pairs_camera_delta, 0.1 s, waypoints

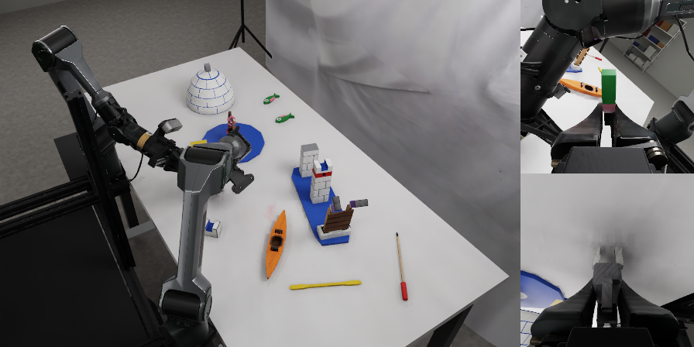R -141 20 1386, -37 40 84, -65 53 -54, 24. L -178 -8 1205, 84 51 -18, -31 19 -93, 10. Camera 1009, 0 -73 -69

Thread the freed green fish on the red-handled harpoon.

R: position x=-1 y=+6 z=+5 rotation rx=-1.0 ry=+0.3 rz=+0.6 grip=-11 | L: position x=+1 y=+0 z=-1 rotation rx=-0.3 ry=-0.2 rz=-0.2 grip=-10
